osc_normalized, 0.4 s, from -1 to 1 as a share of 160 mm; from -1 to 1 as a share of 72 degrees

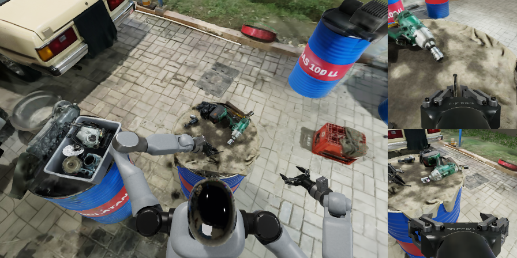R 304 -453 165, 74 31 -60, 40 -92 2, 102. L 472 -90 18, 17 -69 -70, -97 -25 0, 15. Camera -112 41 1252, 52 2 -85, 2 -100 -1

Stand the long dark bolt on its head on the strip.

[0.000, 0.000, 0.000, 0.000, 0.000, 0.000, -1.00, 0.005, -0.011, -0.044, 0.000, 0.000, 0.000, 0.68]
